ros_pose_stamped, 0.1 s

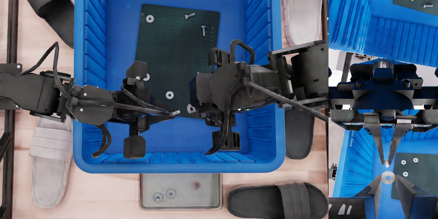R -77 -55 259, -15 60 -78, 98 2 -17, 20. L -86 -3 213, -8 -90 -43, 98 0 -18, 10. Camera -118 -7 861, 6 2 -100, 0 -100 -2
right_pose: {position: {x: -0.0773, y: -0.0546, z: 0.2593}, orientation: {x: -0.681, y: -0.654, z: -0.165, w: 0.285}}
right_gripper: {position: 0.0201}
left_pose: {position: {x: -0.0861, y: -0.0028, z: 0.2133}, orientation: {x: 0.563, y: 0.630, z: -0.430, w: 0.318}}
left_gripper: {position: 0.0102}

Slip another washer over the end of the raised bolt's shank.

right_pose: {position: {x: -0.0773, y: -0.0546, z: 0.2592}, orientation: {x: -0.681, y: -0.654, z: -0.165, w: 0.285}}
right_gripper: {position: 0.0000}
left_pose: {position: {x: -0.0864, y: -0.0026, z: 0.2130}, orientation: {x: 0.564, y: 0.630, z: -0.429, w: 0.318}}
left_gripper: {position: 0.0000}
